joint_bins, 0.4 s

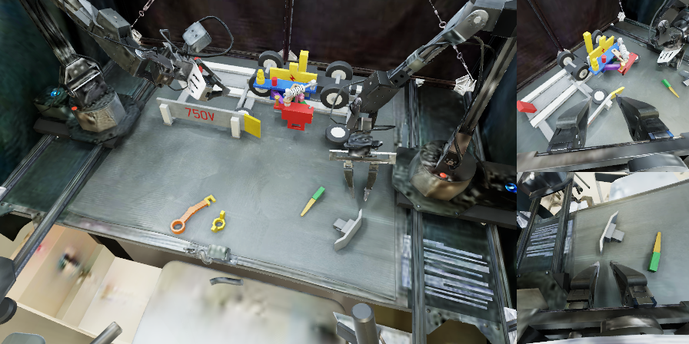R joints -19 6 58 49 66 -139, -96 -289 36, -78 -13 -62, 2 97 -23, 21. L joints -17 -11 41 68 51 -104, 50 96 181, 58 -59 -57, -71 -71 0, 45. Camera -563 -161 708, 57 15 -81, 25 -97 -1

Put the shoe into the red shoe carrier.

128 128 128 128 128 128 93 128 128 128 128 128 128 193
